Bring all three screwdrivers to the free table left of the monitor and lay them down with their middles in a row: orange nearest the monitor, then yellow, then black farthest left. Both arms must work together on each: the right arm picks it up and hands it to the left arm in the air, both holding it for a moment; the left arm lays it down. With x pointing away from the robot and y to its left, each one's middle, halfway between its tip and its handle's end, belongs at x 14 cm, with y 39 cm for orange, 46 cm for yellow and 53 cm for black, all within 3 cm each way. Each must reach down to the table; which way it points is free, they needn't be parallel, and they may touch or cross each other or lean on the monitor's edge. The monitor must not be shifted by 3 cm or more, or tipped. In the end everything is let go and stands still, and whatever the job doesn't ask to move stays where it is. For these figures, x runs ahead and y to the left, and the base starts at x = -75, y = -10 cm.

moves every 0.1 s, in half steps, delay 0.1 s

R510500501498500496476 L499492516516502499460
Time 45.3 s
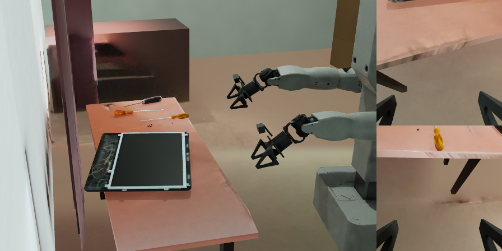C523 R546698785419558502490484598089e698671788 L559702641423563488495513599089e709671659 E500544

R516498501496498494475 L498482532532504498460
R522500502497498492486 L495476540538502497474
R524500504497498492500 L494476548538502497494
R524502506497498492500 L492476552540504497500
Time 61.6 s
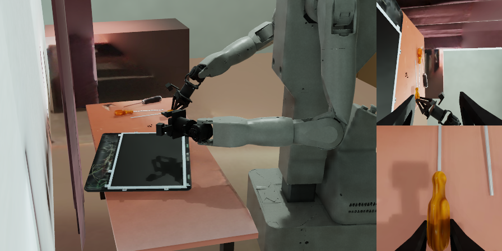C523 R479714794445582484472500596024e600634850 L474675681433508574498400509048e619669639 E500544

R500500500500500500476
R501454490496500498490
R500406480492500497490
R497410456482500499490
R497446440476502498490
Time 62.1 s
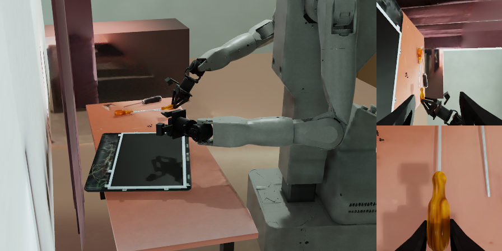C523 R478703792446582481472505596024e600633851 L474675681433508574498400509048e619669639 E500544

R509480433474502494490
R516494417473502492490
R512490417471502492490e493520481
R504486426472502494490e489516483
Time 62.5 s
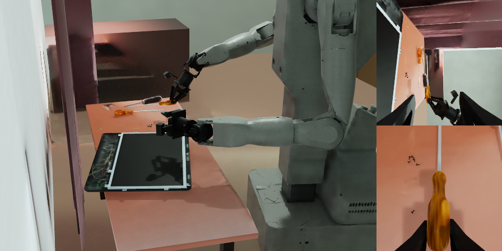C523 R478697780448579468475522594024e600635849 L474675681433508574498400509048e619669639 E500544

R499482428472502496490
R493474429472504498490
R497480428472504496490
R504484422470502496490
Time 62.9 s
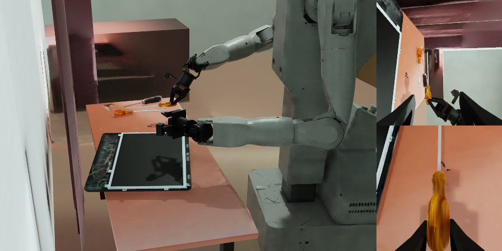C523 R478694767450574456479539590024e599639845 L474675681433508574498400509048e619669639 E500544

R504484420468502496490e494526471
R504486426472504494490e494524473
R499482428472504494490
R500480422470502496490
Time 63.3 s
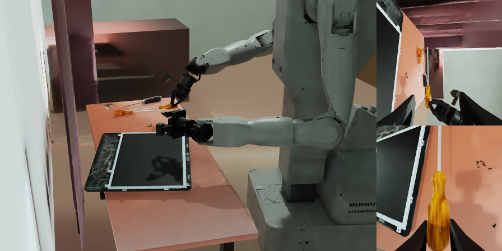C523 R479691751452565442483558579024e598645838 L474675681433508574498400509048e619669639 E500544

R500480426472502496490
R501484428472504496490
R500482426470504496490
R501484428470502494490
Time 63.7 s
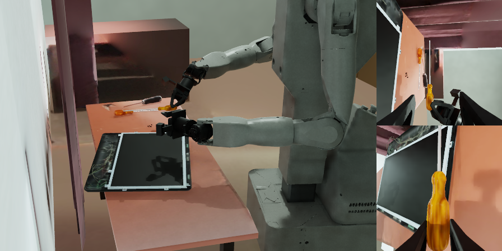C523 R479687739452555432485571569024e598650832 L474675681433508574498400509048e619669639 E500544

R504486426470502494490
R502482424470504494490
R504482426472504494490
R504482424470502494490
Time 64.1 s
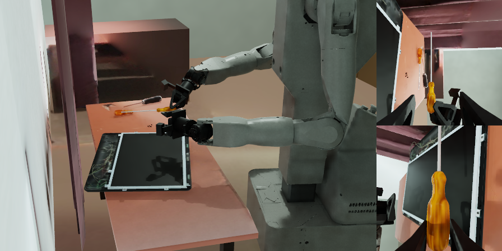C523 R479684725452543424490583554024e598656823 L474675681433508574498400509048e619669639 E500544

R504484422468502496490
R503486428472504494490e511534433
R506484424472504494490e513534429
R506482424470502494490
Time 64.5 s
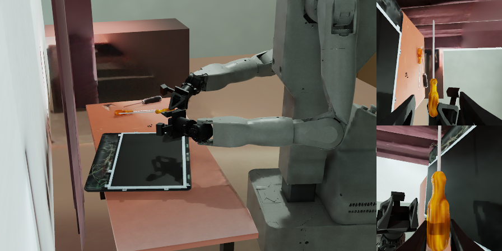C523 R479680712451530418493592538024e599661812 L474675681433508574498400509048e619669639 E500544

R505484430472502494490
R501492458482502497490
R503492464486502497490
R503492464486502497490
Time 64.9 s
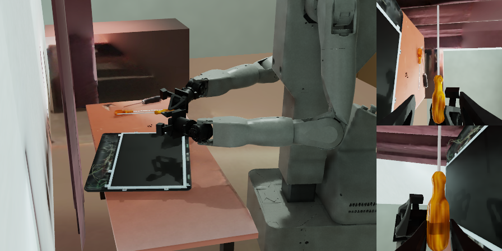C523 R479677701451518415496597523024e600665802 L474675681433508574498400509048e619669639 E500544

R503494466486502497490
R502492468486500497490
R502494474490500497490
R504496478492500497490
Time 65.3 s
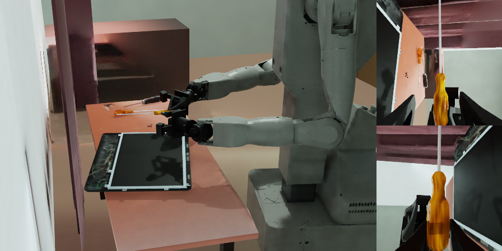C523 R479675696450513414498599516024e600667798 L474675681433508574498400509048e619669639 E500544

R504496480492500497490e508508475
R504494480490500497490e508508475
R504496478492500499490
R505500484494500500490
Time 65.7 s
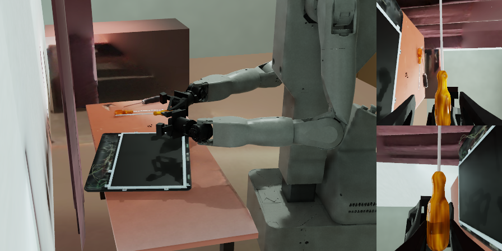C523 R479674693449508414499599510024e600668794 L474675681433508574498400509048e619669639 E500544

R505500490
R504500494
R504500496
R504502496
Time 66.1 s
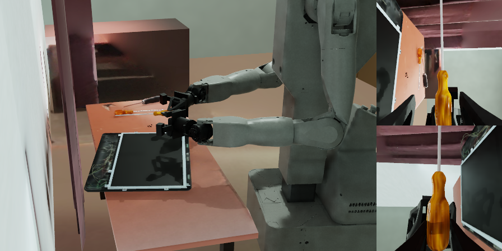C523 R479674692449508414499600509024e601668793 L474675681433508574498400509048e619669639 E500544

R504500496
R502500496
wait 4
L485500519
L473498534
L469492540e467494483
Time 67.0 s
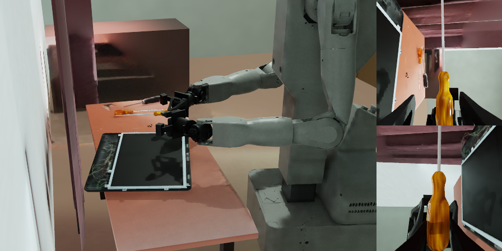C523 R479674691449507414499600509024e601668792 L472676683433509574498401510048e617669638 E500544

L478490528e477490466
L485494515
L478496494500496500500
L481496513e481494483
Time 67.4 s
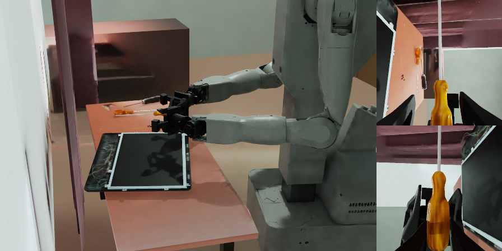C523 R479674692449507414499600509024e601668792 L469675688433508574498400509048e613668636 E500544

L486494521e482492479
L489496517
L484494495
L486496505
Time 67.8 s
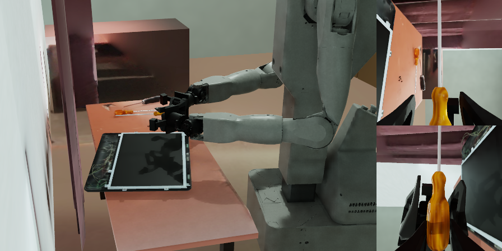C523 R479674692449507414499600509024e601668792 L467674692433508574497400508048e610667634 E500544

L489496513e487494489
L491498509e487492483
L496496504
L493496487
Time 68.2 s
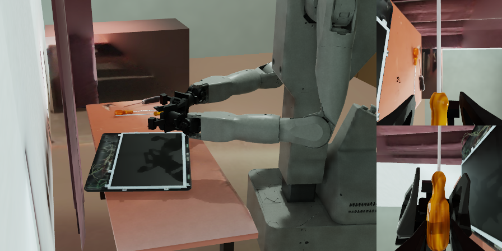C523 R479674692449507414499600509024e601668792 L466674694434508574497400508048e608666633 E500544

L496498494
hold
hold
L500498502500498500460
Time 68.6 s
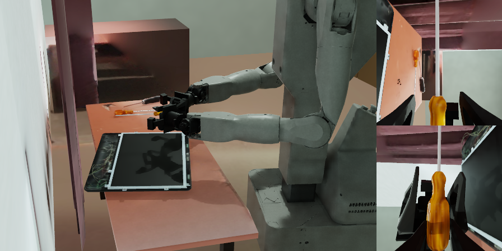C523 R479674692449507414499600509024e601668792 L465674693433508574498400508048e608666633 E500544

L500498500500498500460
L500500502500500500466
L500500502500500500483
L500500500500500500483
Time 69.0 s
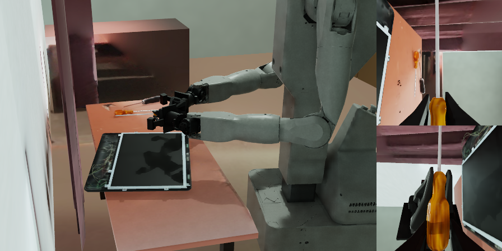C523 R479674692449507414499600509024e601668792 L465674693432508573498400508017e608666633 E500544

L502500500500500500483
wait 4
R500500500500500500540
R500500500500500500540
R500500500500500500540
R500500500500500500525
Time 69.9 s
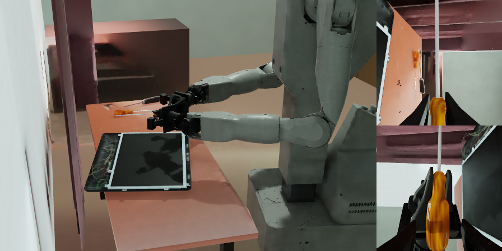C523 R479674692449507414499600509056e601668792 L465674693432508573498400508017e608666633 E500544

R500500500500500500511
R500500500500500500505
hold
hold
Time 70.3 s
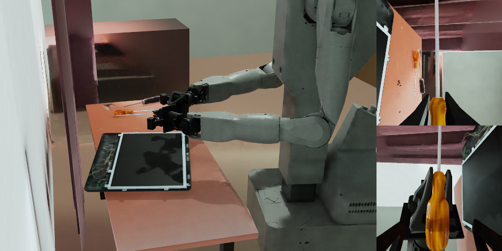C523 R479674692449507414499600509074e601668793 L465674693432508573498400508017e608666632 E500544

hold
R488508527512498501500 L508506475488502499490
R474512554522498504500 L516512449478502498490
R469512568526496506500 L517516433474502498490
R456506579527498508500 L520522425472500498490
R460508575527496508500 L523522432472502498490e516472427
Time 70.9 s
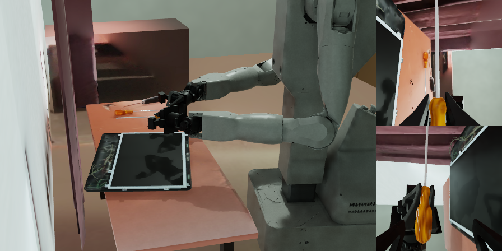C523 R476677699451517414498598521074e598666798 L467675684433517572497402521017e610664625 E500544

R465510568525498508500 L523516438474504498490e514470427
R467514570526498506500e475480538 L521520431472502496490
R467514570528496506500 L518516427472500498490
R467510568526496506500 L521516435474502498490
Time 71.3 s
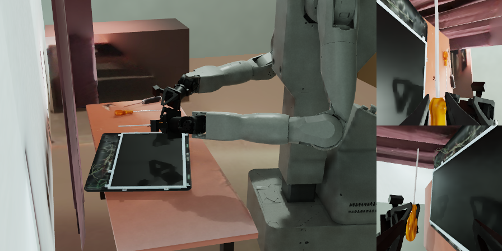C523 R470680712452530417493593537074e593662807 L470678672434531569496408538017e613659613 E500544

R462508573526498506500 L523520436472502496490e513462437
R462510573528498506500 L521520431472502498490e511458433
R465510570528496506500 L519516431472502498490
R464508572526496506500e464460551 L516514425472500498490
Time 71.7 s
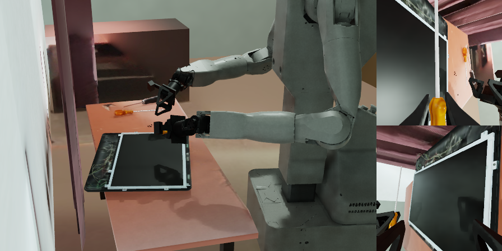C523 R463683726453544423488583555074e587657815 L475682659437546562495418556017e616652601 E500544

R464510572528496506500e464456553 L521516431472502498490
R462508573528498506500 L523518438474502498490
R460504577525498508500 L523520434474502496490e510454447
R462506573525498508500 L521520431472502496490e508452446
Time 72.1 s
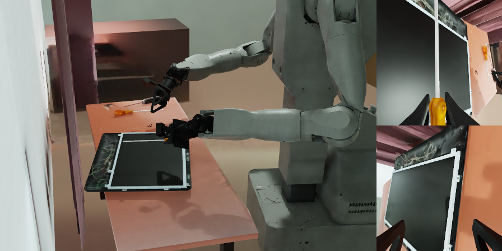C523 R457686739453555431484571568074e581650823 L479685647438557554495428569017e618645592 E500544

R467510570526498506500e469458542 L519516429472502498490
R467510568526496504500e467454542 L516508427472502500490
R460504577528496506500 L519512431472502498490
R454496579525498508500 L521516433474502496490
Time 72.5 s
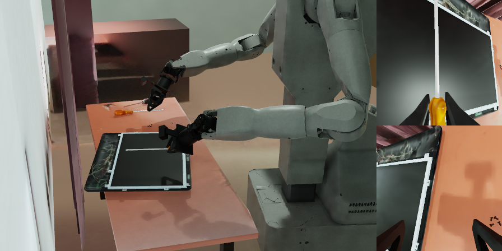C523 R452691751453565440480558579074e576644829 L482688634439567543496443582017e620637584 E500544

R460500575525498508500 L521520433474502496490
R467510570528498506500 L523520432472502498490
R469510566526498506500e472460526 L523518434474502498490e509454465
R467508570526496506500e470456528 L523516434474502496490e507452464
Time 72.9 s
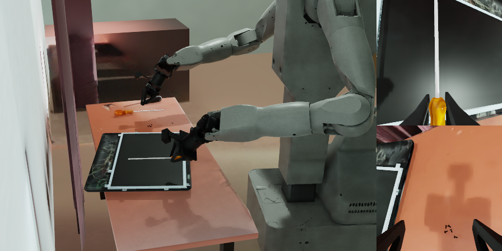C523 R446692762451572450476544587074e571639832 L486691624441573533496456590017e621632579 E500544

R458500579527496508500 L520514427472500496490
R452490581525500508500 L515508429472500500490
R458494573523498508500 L517512431472502500490
R467506568524496506500 L521516433474502498490
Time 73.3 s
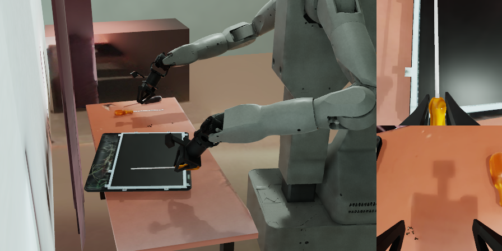C523 R439694776449578462473527592074e567632836 L489694611442579520496473596017e623625574 E500544

R469510564524498504500 L523518440476502496490
R477500544516500503500e481474511 L513510457484500497490
R483500535512500503500e483474511 L509506463486500499490
R477492536512500505500 L509508465486500499490
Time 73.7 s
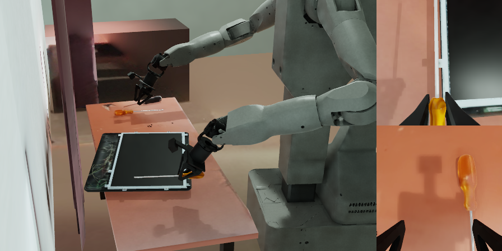C523 R437699786450582473470512594074e563628837 L492696601444582509497487599017e624620571 E500544

R475488534512500505500 L511508465486500499490
R479492533510500505500 L510506469490500499490
R486498525508498503500 L508506475492500499490
R491502519506498502500 L508506477492500499490
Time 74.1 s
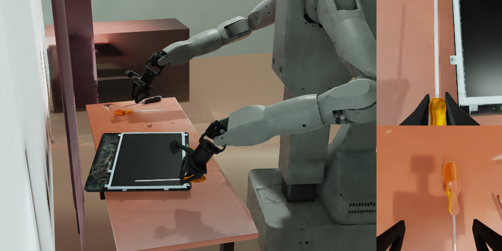C523 R433697791447582478469506595074e561626837 L494697597444583504498493600017e625618570 E500544

R491500519506500502500 L506506480492500499490
R489494517506500502500e489482507 L506504480492500499490
R489496517506500502500e489480507 L506504480492500499490
R487490517 L504502480494500500490
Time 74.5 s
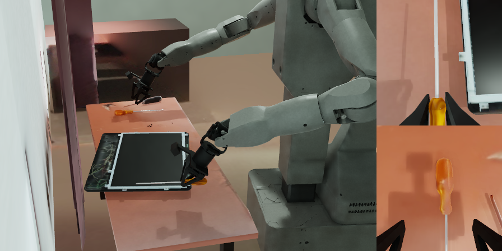C523 R433700793448583481467502594074e560625837 L495698594444583501498498600017e625617569 E500544

R487486515 L503502486
R493490510 L501502490
R498496506 L500502494
R498496504 L500502494
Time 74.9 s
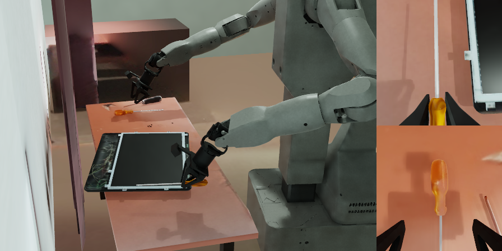C523 R431699795447583481468501595074e559624838 L495698593445583500498499600017e625617569 E500544

R498496504 L500500496
R498496504 L500500496
R498496504
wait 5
R479518492502498500500 L502518498
R455536485 L504536496
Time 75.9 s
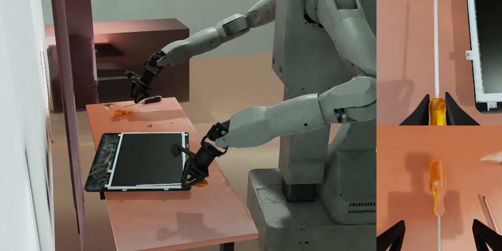C523 R430699797447582482469501595074e557624836 L495699592444583499498500600017e625617569 E500544

R442544478 L506546498500498498490
R459534459 L504534506
R465528461498496500500 L501528508
R468526477 L500522504
